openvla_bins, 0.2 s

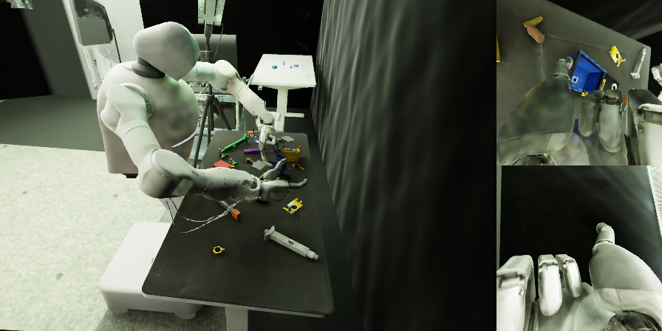R 170 26 1139, 61 -51 60, -68 -73 8, 95, tips -67 -41 197, -71 -154 195, -28 -80 96, -7 -84 89, 10 -90 78. L 142 -30 1404, 64 74 -22, -67 40 -62, 75, tips -52 52 198, -53 141 198, -26 77 97, -6 79 93, 13 85 83. Camera 816, 0 -85 -53

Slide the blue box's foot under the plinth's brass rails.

128 128 128 128 128 128 255 128 128 128 128 128 128 128 128 128 128 128 128 128 128 128 128 129 129 128 128 128 83 128 128 128 128 128 128 128 128 128 128 128 128 128 128 128
